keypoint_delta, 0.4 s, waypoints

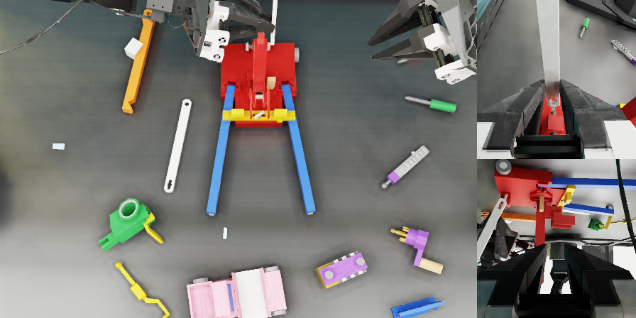R 174 632 325, -72 67 -15, 21 0 -98, 16. L 31 695 400, 96 26 -8, 2 -34 -94, 12. Camera 780, -1 96 27, 100 1 0

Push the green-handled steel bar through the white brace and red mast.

R500500500499500504501500495 L504510497500504507501496484
